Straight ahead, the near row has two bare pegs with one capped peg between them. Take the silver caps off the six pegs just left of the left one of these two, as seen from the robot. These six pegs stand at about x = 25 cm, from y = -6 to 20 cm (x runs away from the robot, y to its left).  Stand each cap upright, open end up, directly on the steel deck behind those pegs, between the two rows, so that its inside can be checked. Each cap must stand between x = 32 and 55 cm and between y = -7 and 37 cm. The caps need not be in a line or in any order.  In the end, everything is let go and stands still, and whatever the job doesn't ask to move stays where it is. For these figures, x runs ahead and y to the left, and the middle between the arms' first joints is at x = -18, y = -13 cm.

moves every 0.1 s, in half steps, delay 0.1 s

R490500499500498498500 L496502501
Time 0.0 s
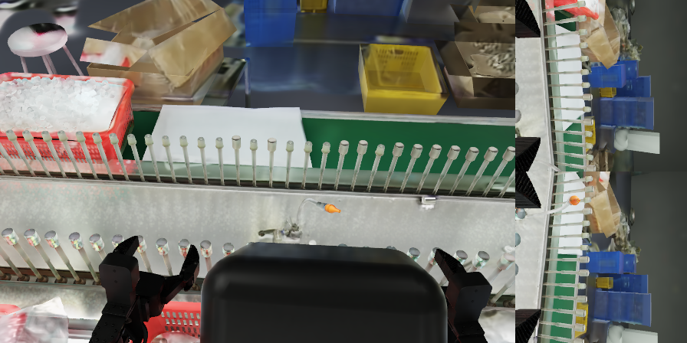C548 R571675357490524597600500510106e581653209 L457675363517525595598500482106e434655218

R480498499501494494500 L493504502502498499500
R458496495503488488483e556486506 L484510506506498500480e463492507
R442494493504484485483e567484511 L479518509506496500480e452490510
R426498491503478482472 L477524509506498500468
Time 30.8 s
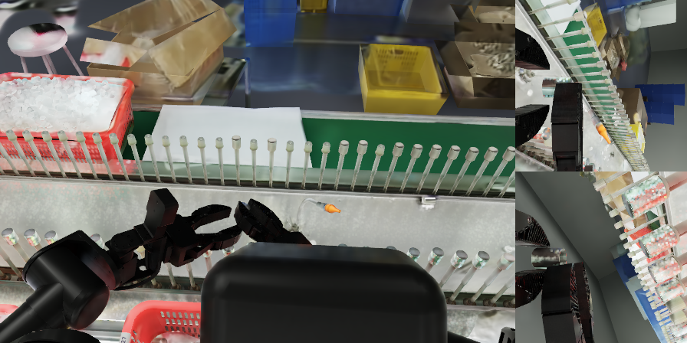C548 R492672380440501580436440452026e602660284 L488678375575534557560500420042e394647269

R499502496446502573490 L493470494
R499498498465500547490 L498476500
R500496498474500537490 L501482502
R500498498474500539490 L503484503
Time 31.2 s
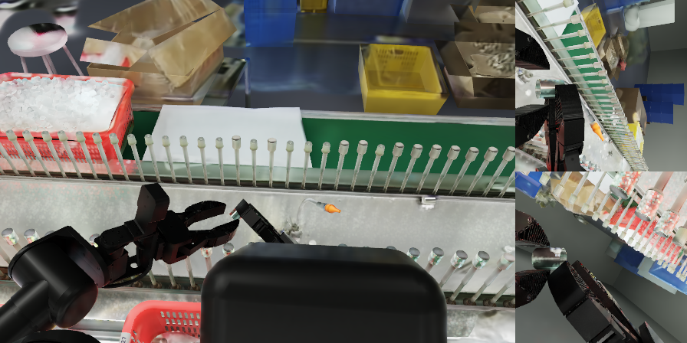C548 R493672380440501580463411473026e600664279 L487674374575534556560500420042e392644268

R497500497474500537490 L505480503
R499498498477502531490 L503484505
R497496497480500528490 L503484503
R497498497462500550490 L505490505
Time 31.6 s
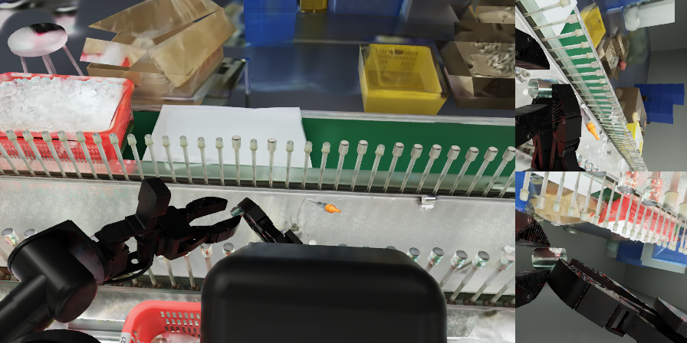C548 R493672380440500580486401490026e598666275 L488671375575534556560500420042e392644269

R498498500446500573490 L509494506
R499496498454500565490 L509500506
R502498499468502545490e476516465 L507502504
R502498499484502523490e483510477 L501504502
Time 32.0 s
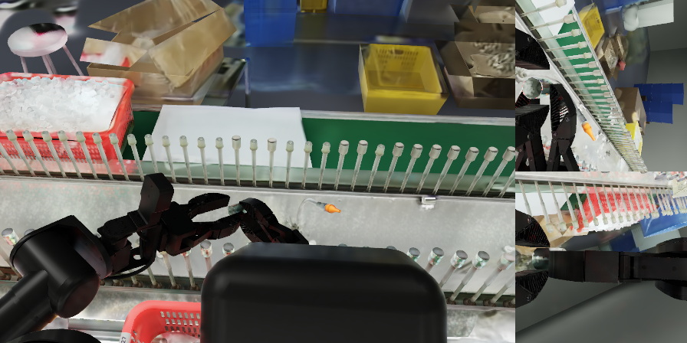C548 R492672380440500580530408523026e594668270 L490669376575534556560500420042e392645271

R500498498494500509490
hold
hold
hold
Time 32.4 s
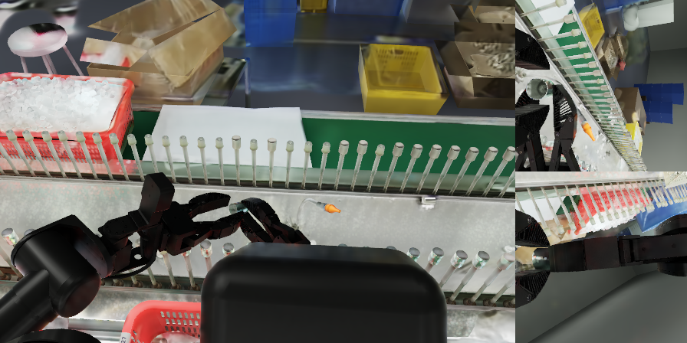C548 R493672380440500580534409526026e593669268 L490670376575534556560500420042e393645271

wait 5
L504500499500500500489
L509500498500500500489
L506500500500500500477
L504498499500500500482
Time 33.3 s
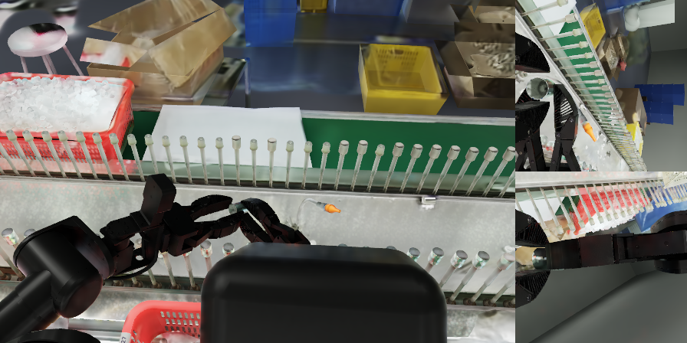C548 R492672380440500580534410526026e593669268 L490670376575534556560500420029e393645271

R500500500500500500520 L502498500500500500487
R500500500500500500520 L500498500500500500491
R504500491500500500516 L494498507500500500491
R511500482500500500507 L488500515500500500491
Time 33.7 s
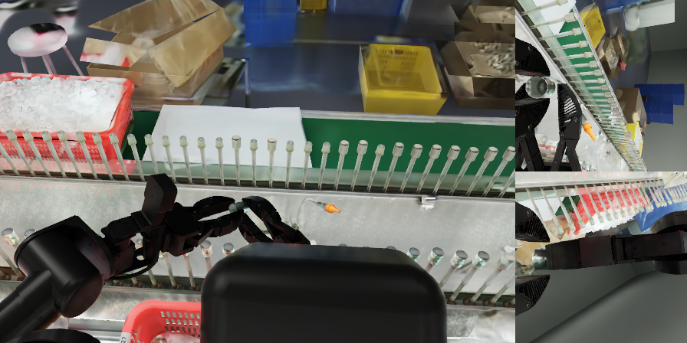C548 R493672379440500580534410526040e593669268 L490670376575534556560500420026e393645272

R524500469497500495500 L474510530499502506490
R533500459493500494500 L465518540498504510490
R536498458488502491500 L456530544496506515490
R533498461483502487500 L454540542493508521490
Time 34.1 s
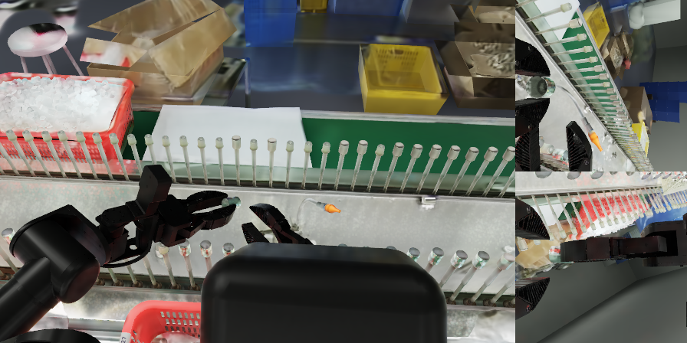C548 R497672373440506580531410530044e598667263 L485673382575538554558501418026e393645276

R527490466483500487500 L452544541492510523490
R524490471485500488500 L454540542493510521490
R520492478488500491500 L454542542493508521490
R515492481490500491500 L454542542493508521490
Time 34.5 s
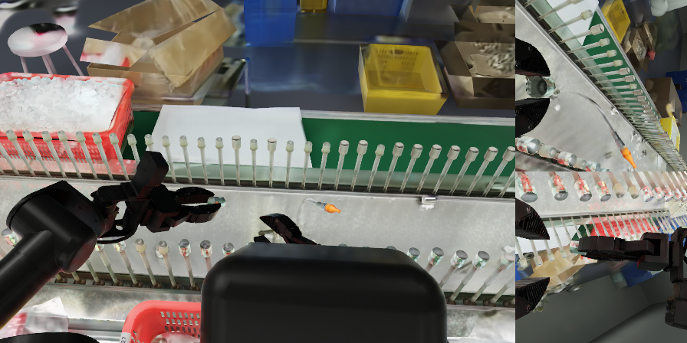C548 R502672366441521578523412541044e603665259 L476682389572552546551504414026e393642285

R514496485492502492500 L454542542493508521490
R510494486491500494500 L456542542493508521490
R508500486491500496500 L457542540493510521490
R511496490495500495500 L457542540493510521490
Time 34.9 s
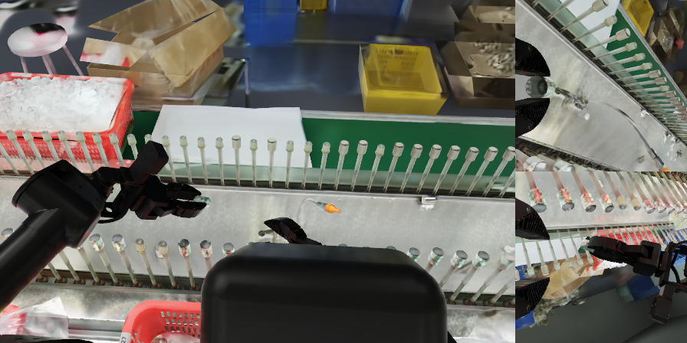C548 R505671363442529576518414547044e605664259 L467692397565565538545507411026e396640294

R509498490495500495500 L459542539493508521490
R509498490493500494500 L459544537492508523490
R506496491495500497500 L463548522491512527490
R505494495 L466552510489514528490
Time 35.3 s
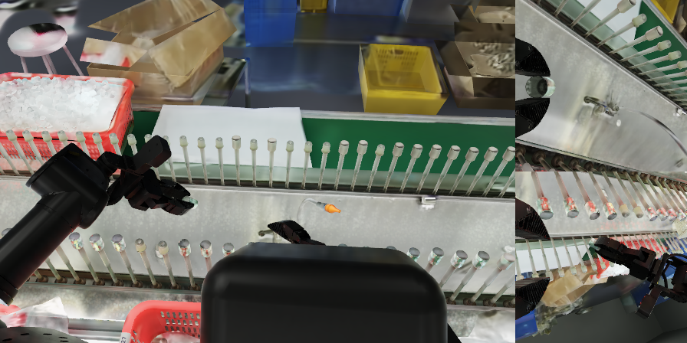C548 R506671360444535575515415551044e606663259 L457703404554579528536508407026e402639305

R504498499 L472558495488514530490
L472562489488514532490
L473564483485516533490
L473562483487516534490
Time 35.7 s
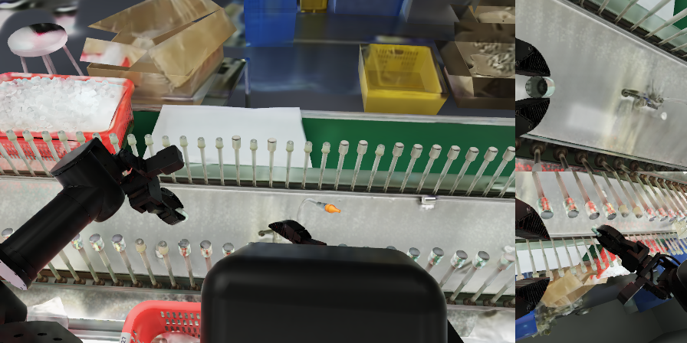C548 R507670360443535575515415551044e606663259 L451716402536592515523506403026e408638312

L475562483487516534490
L473564483487516534490
L479560486489514528490
L481558487490510522490
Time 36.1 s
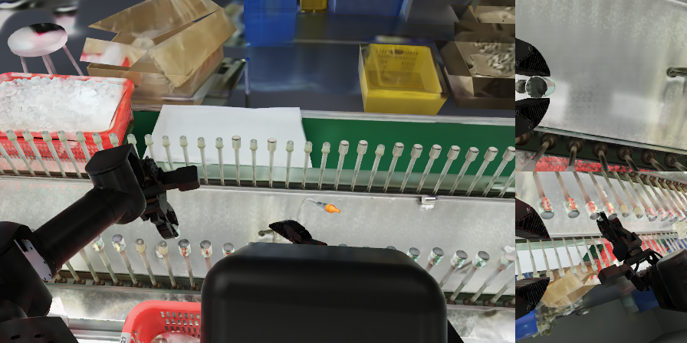C548 R507670360444535575514415551044e606663259 L446727399518598505513503401026e414638317

L488552491495506513490
L494548492496502507490
L495540495
L498536493
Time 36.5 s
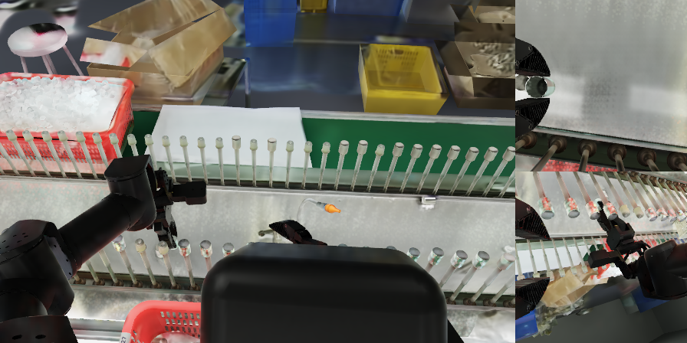C548 R507670360444535575515415551044e606663259 L445738397509600501509500400026e421641320

L497528495
L499524496
L499522498
L499520498
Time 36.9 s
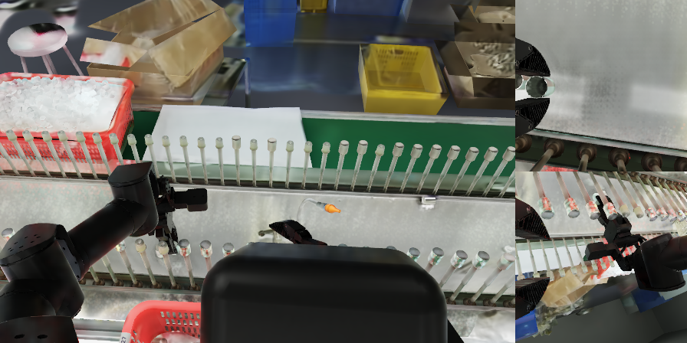C548 R507670360444535575515415551044e606663259 L444742397509600501509500400026e423642321

L499512498
L500510498
L500512500
L500514498
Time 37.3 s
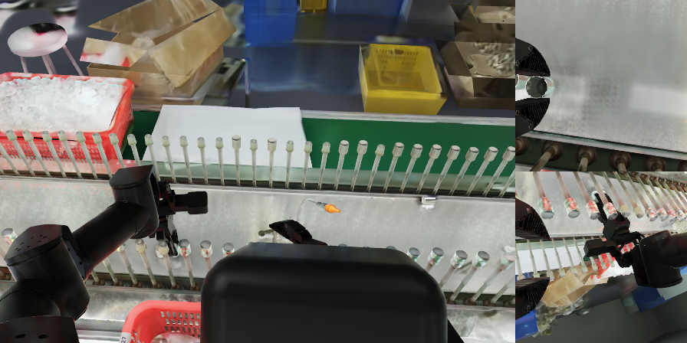C548 R507670360444535575515415551044e606663259 L444745397509600501509500400026e425643321

L499514498
L500512498
L499510498
L500506500
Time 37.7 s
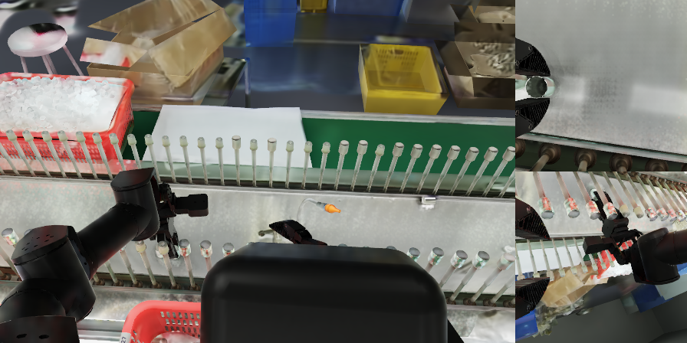C548 R507670360444535575515415551044e606663259 L444747397509600501509500400026e427644321

L500502500
hold
hold
hold
L500500498500500500514
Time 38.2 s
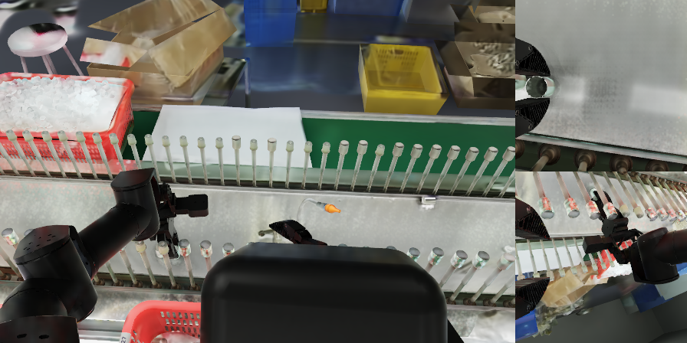C548 R507670360444535575515415551044e606663259 L444748397509600500509500400026e428644322

L500500498500500500511
R500500500501498494500 L498492500500500500508
R500500500504496491500 L496482501
R496500499513492483500 L500456502503498497500
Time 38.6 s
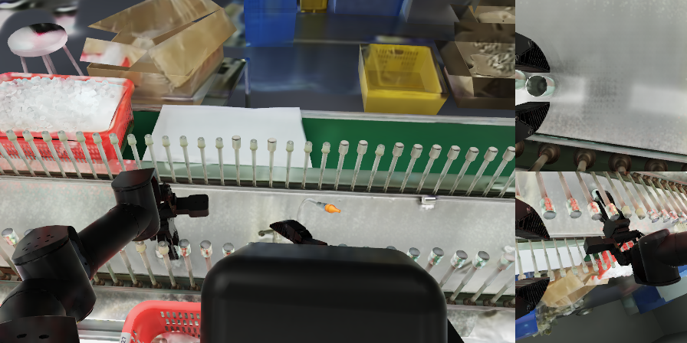C548 R507670360444536575512415550044e607663259 L444747397509600500509500400035e426643321

R497502497519488476500 L503434505505496495500
R495502497520484472500 L503428511511490488500
R497502497520484470500 L513432514517486484500
R496500499522484471500 L510442517520480480500
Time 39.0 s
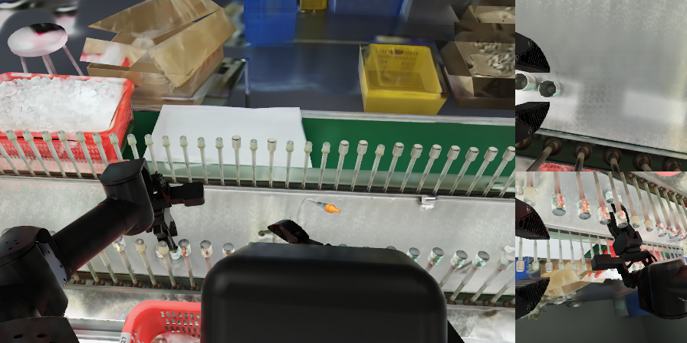C548 R507670360445536575490408537044e611659264 L445734398515599508516506401035e415641316

R497502497522484471500 L514448518522478477500
R498502500523486469500 L510452517522478477500
R496502499520486470500 L508450517522478477500
R497502497520484470500 L510450519522478477500
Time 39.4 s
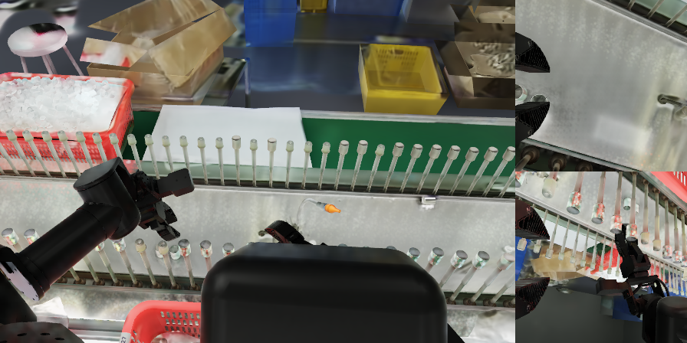C548 R507670360445536575470407522044e614656267 L447725402526593525531516406035e408642309

R498500500522484471500 L508450517522476477500
R498502500522484471500 L508450517522476477500
R499502498523486469500 L508450517524478477500
R500502498523486469500 L508452510524478477500
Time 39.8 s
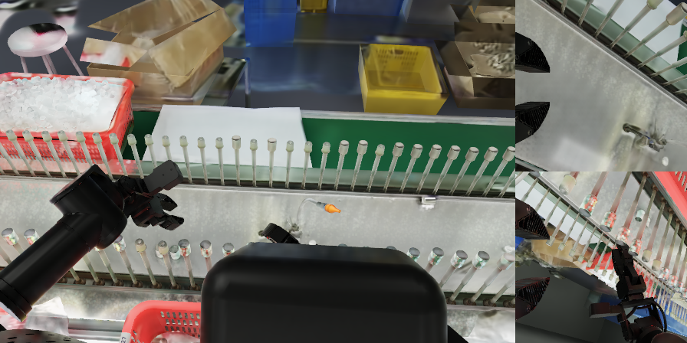C548 R507670360444536575449414503044e618653271 L450715406535582545550525417035e403645299

R499502498520484470500 L510452502522478477500
R500502500520486470500 L513452489522478477500
R500500502522486471500 L515452481522478477500
R498502500522484471500 L518456472522478477500
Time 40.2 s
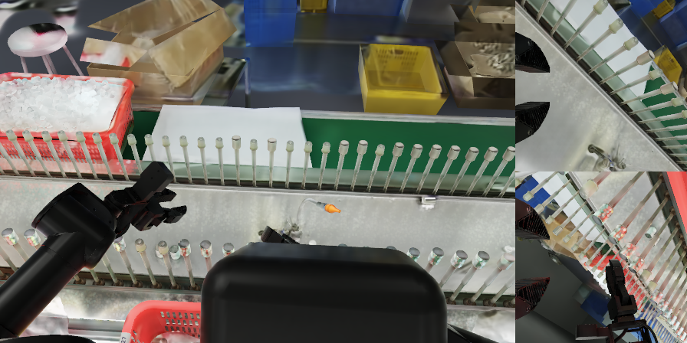C548 R507670360444536575431429483044e620649275 L452704406538565566569529433035e401650286

R500502500523486469500 L518456470522478477500e517540420
R500502500523486469500 L521458468521478476500e525542418
R498500500520484470500 L518456470522476477500
R498500500520486472500 L516456469522478477500
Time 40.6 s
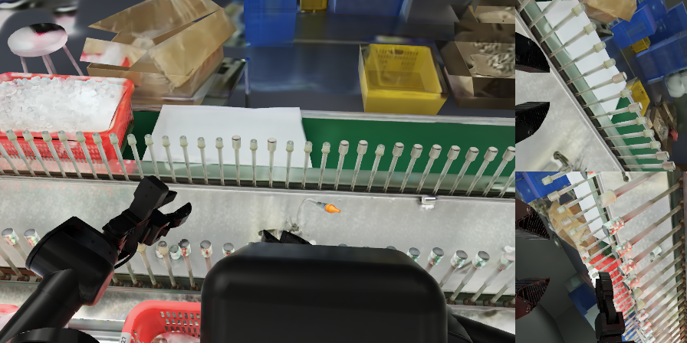C548 R507671360444536575422447467044e622646278 L455696402535549580581527448035e404656272

R498498500522488473500e501494511 L517460467522478477500
R499500498516490479500 L510472459522476477500
R500496500510494486500 L511486449522478477500
R500496502506496493500 L506506436521478476500
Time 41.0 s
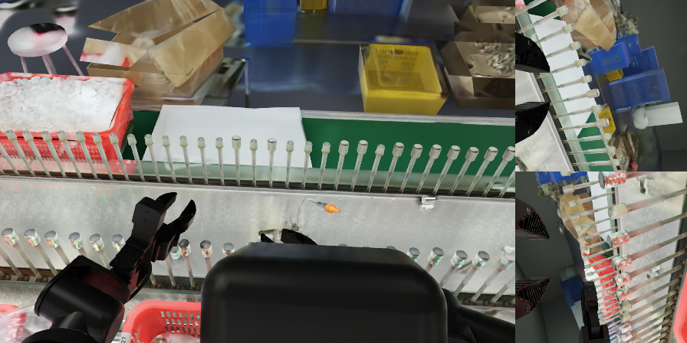C548 R507671360445536575417466456044e623644280 L458688395527528592592520467035e411662257

L504516429521478476500
L503528424519478476500
L502528426518478478500
L503534441515482481500
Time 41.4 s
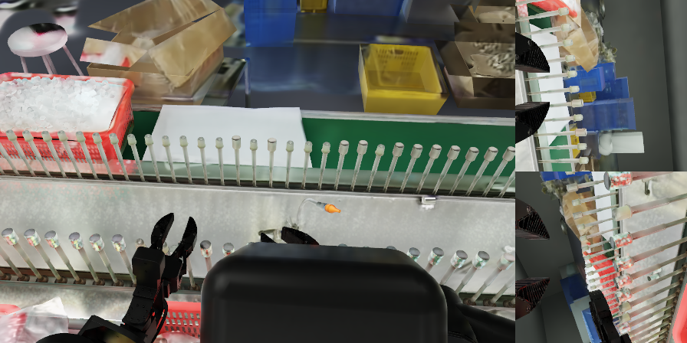C548 R507670360444536575417468454044e623644281 L459689382514508599599508485035e422664241

L503538455510486484500
L502540478506492493500
L501544494502496499500e501508519
L499536506e489508528
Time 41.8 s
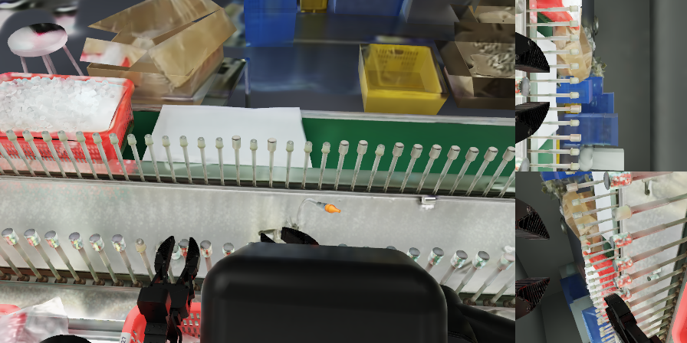C548 R507670360444536575417468454044e623644281 L459696374506500600600500494035e431665236

L502532507
L502524507
L500522506
L503516505e489504520
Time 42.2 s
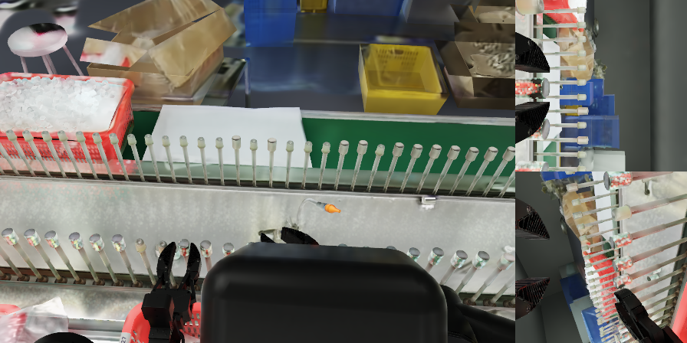C548 R507670360444536575417468454044e623644281 L459703375506500600600500494035e430667241

L503516505e485502519
L501514504
L499512504
L499512504
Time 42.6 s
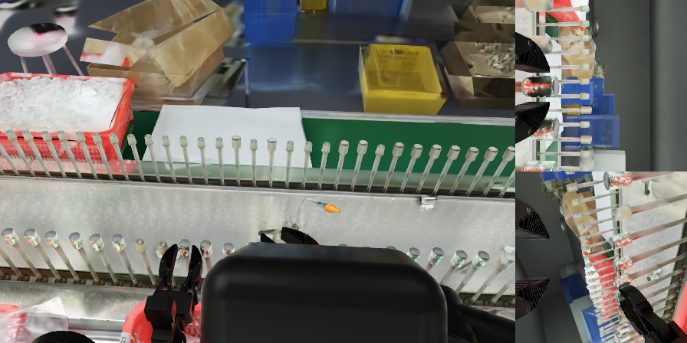C548 R507670360444536575417468454044e623644281 L459706375506500600600500494035e429668244

L501512502
L501508502
L501504502e487500511
Le487498511
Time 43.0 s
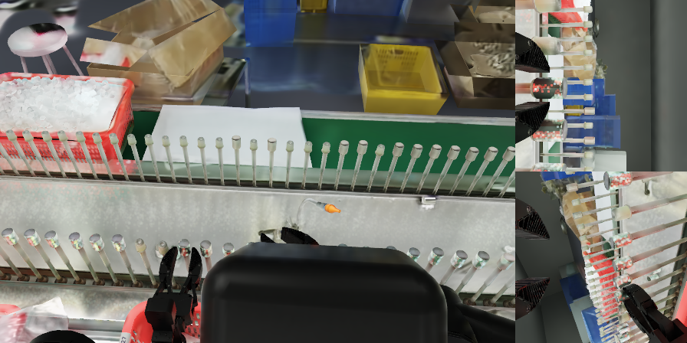C548 R507670360444536575417468454044e623644281 L459708375505500600600500495035e430668245

hold
hold
hold
hold
L498500501500500500481
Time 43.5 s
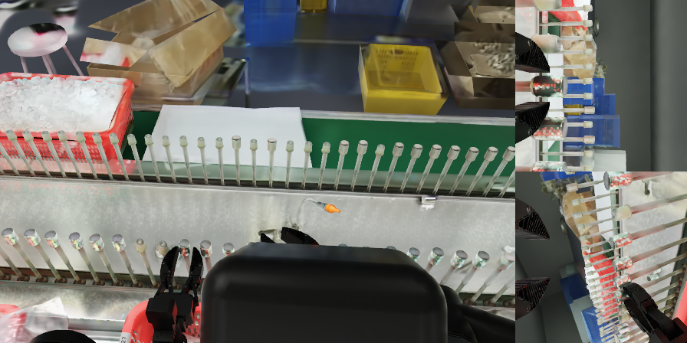C548 R507670360444536575417468454044e623644281 L460708376506500600600500494035e428668246

L495500503500500500481
L498500501500500500485
L498500500500500500491
L498488500500500500491
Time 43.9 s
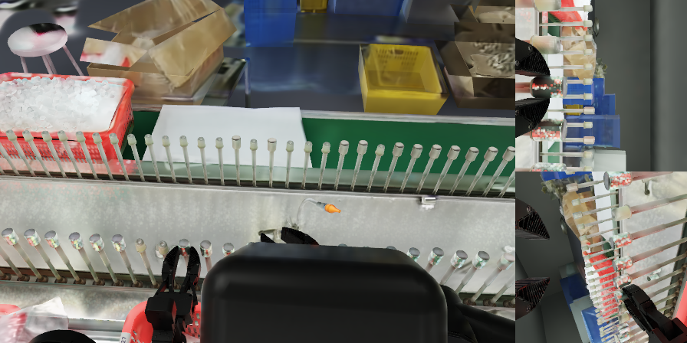C548 R507670360444536575417468454044e623644281 L459708376506500600600500494026e428668246

L498476500500500500491
L498450500
L498432500
L500436500
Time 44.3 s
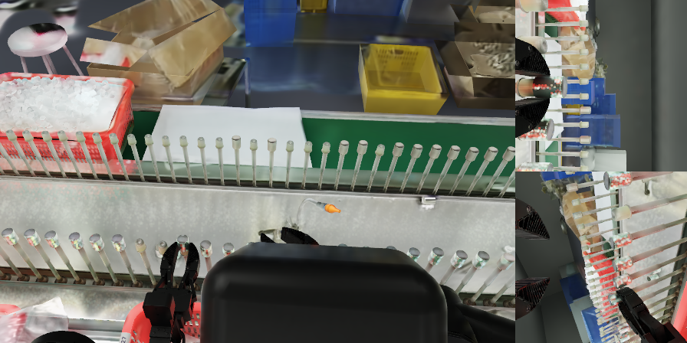C548 R507670360444536575417468454044e623644281 L459702376506500600600500494026e425666244

R497500503501500502500 L508440500498506500490
R494502509505500503500 L515438498496512501490
R480504522513500512500 L527448499495522505490
R469508531520500518500 L537476499490530506490
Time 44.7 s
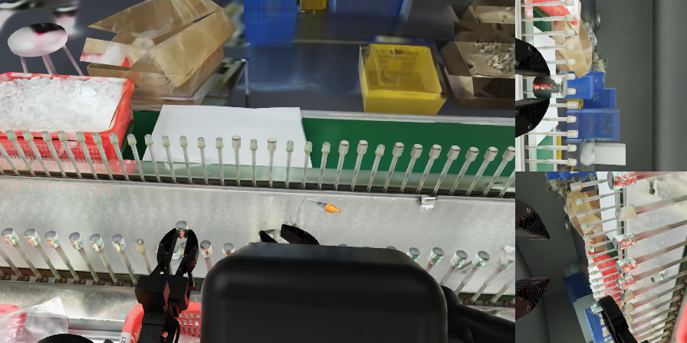C548 R506670362443531576418469452044e622645281 L461690376512503599599501488026e418662242

R469518533520500520500 L541490500488532507490
R469518533520500520500 L543492501488534507490
R473516532518502517500 L545490501490534508490
R477514527515502514500 L543488503490534508490
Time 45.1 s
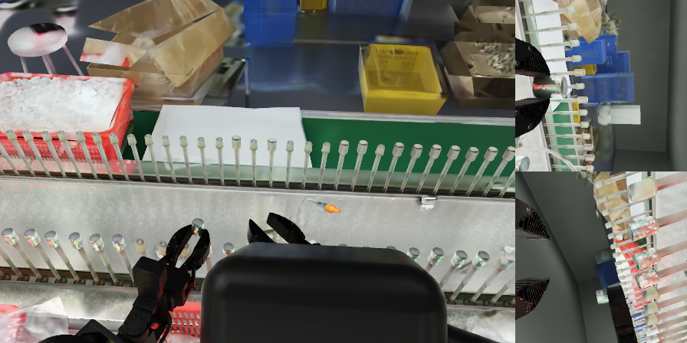C548 R500670370440510580423467446044e614653279 L470689376535513593593503465026e407656246

R482512522510502511500 L543490503490534506490
R482508520506500508500 L543490503490534506490
R485504517 L543490503490534508490
R488500515 L545488503490534508490
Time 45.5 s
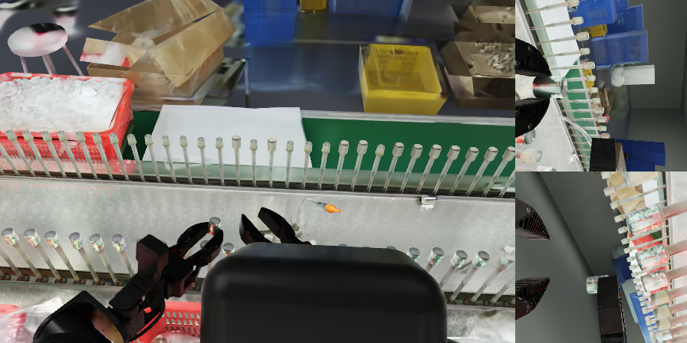C548 R496673375440501580425466444044e607659280 L480688376558524578580503440026e399651256

R490496516 L543490503490532506490
R490496514 L541492500490530506490
R490496514 L534490503490526506490
R491494512 L530486506493520504490
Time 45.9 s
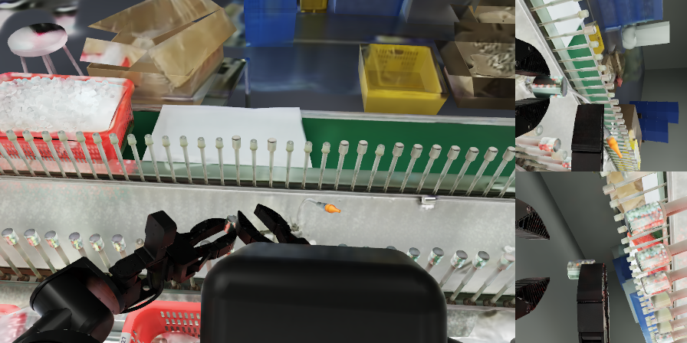C548 R494673377440501580425466444044e605660281 L487687376571531563567500425026e396649265

R494494509 L517488504497512503490
R496496507 L510488502
R496498507 L508488502
R497496505 L510484501
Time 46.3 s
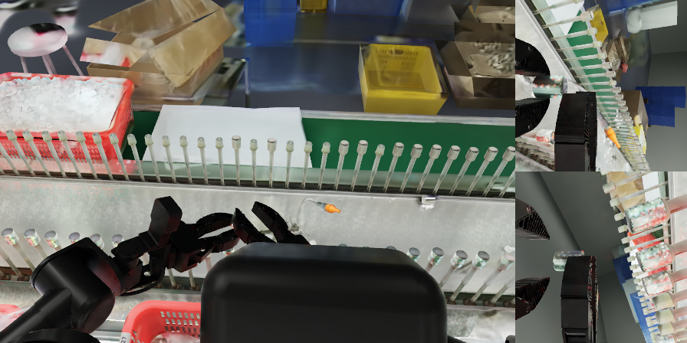C548 R493673378440501580425466444044e604660282 L490685377575534557561500421026e395648270

R497496505 L508484502
R497496505 L508484502500502500490
R497496505 L505488503
R497496505 L504488501
